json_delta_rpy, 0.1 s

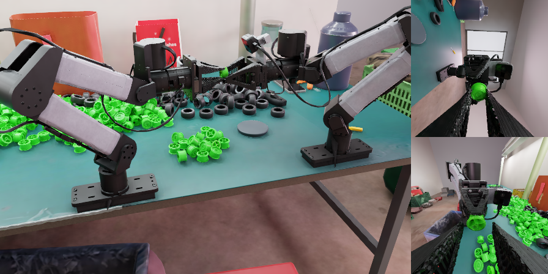R 103 -8 241, 1 100 -3, 100 -1 -3, 50. L 101 12 251, 9 -100 -1, 2 -1 100, 25. Camera -727 307 547, 84 -26 -48, -30 -96 0

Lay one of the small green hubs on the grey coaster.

{"right": {"position": {"x": -0.1, "y": -0.3, "z": -0.3}, "grip": 0.53}, "left": {"grip": 0.20}}
